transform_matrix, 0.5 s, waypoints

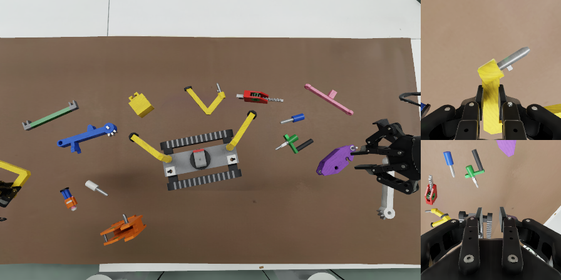R 472 -337 266, -2 33 -94, -97 -22 -5, 29. L 395 609 67, -1 5 -100, 55 84 4, 20. Camera 462 0 748, 11 0 -99, 0 -100 0
right matrix: 0.229 -0.973 -0.024 0.472 -0.918 -0.224 0.328 -0.337 -0.325 -0.053 -0.944 0.266; gripper: 0.029
left matrix: -0.836 0.548 -0.015 0.395 0.546 0.836 0.054 0.609 0.042 0.037 -0.998 0.067; gripper: 0.020

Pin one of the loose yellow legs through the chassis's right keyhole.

right matrix: 0.677 -0.733 -0.072 0.489 -0.593 -0.601 0.536 -0.228 -0.436 -0.320 -0.841 0.328
left matrix: -0.719 0.693 0.049 0.409 0.680 0.716 -0.158 0.440 -0.145 -0.080 -0.986 0.130; gripper: 0.000
